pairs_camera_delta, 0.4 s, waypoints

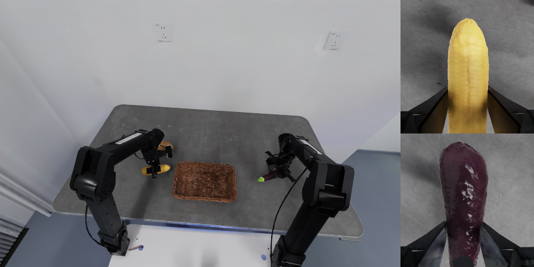R 355 197 838, -4 68 74, 42 68 -60, 32. L -218 175 834, -3 67 74, 22 73 -65, 38. Camera 799, 3 -68 -73

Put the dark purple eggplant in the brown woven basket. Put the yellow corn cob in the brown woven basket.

R: position x=+0 y=-3 z=-7 rotation rx=-0.6 ry=-0.1 rz=+0.0 grip=-32 | L: position x=-1 y=-3 z=-7 rotation rx=-0.8 ry=-0.2 rz=+0.1 grip=-38
